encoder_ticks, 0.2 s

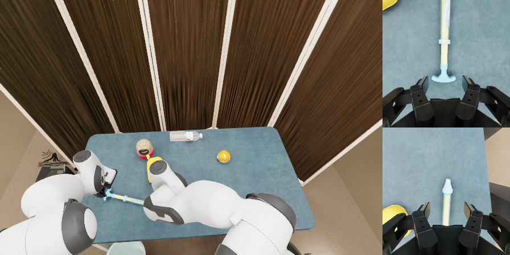R joints 11 -3 34 -145 3 143 98, 322 69 151, -1 0 -100, -98 18 1, 60. L joints 4 -5 16 -153 4 148 73, 392 389 130, -1 1 -100, -98 19 1, 60. Camera -42 -45 1160, 63 -2 -77, -2 -100 0
2174,2019,2431,397,2081,3670,3159,60,2099,1991,2224,308,2088,3730,2876,60

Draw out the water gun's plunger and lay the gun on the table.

2175,2092,2440,415,2003,3712,3243,60,2096,2033,2230,310,2057,3770,2913,60
